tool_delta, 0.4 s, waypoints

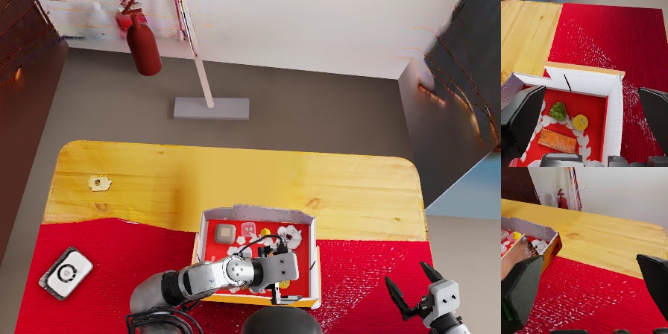R 332 884 181, -38 29 88, 92 10 37, 82. L 101 890 177, 79 60 8, 8 3 -100, 82. Camera 1070, 1 90 43, 100 -1 0

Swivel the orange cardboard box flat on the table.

L486537521490481503500
